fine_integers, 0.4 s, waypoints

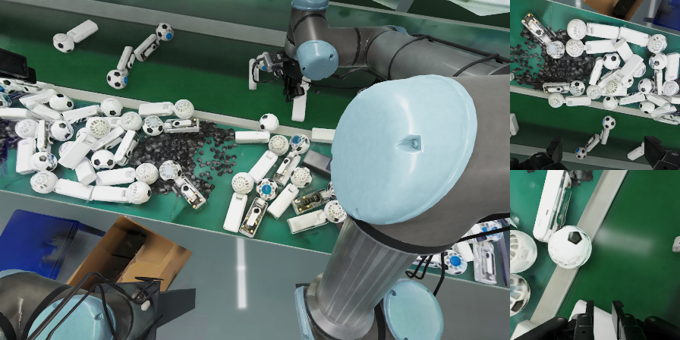R 599 -152 97, 0 1 -100, 97 23 0, 23. L 373 361 434, 48 0 -88, -1 100 -1, 88. Camera 69 -2 760, 39 -5 -92, -5 -100 3
59946,-15186,9721,-19498,-24556,-50,2285,37335,36065,43414,-98,26421,-92,8759

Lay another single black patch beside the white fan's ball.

47736,2387,9067,-18671,-25181,-27,2321,37335,36065,43414,-97,26421,-92,8760
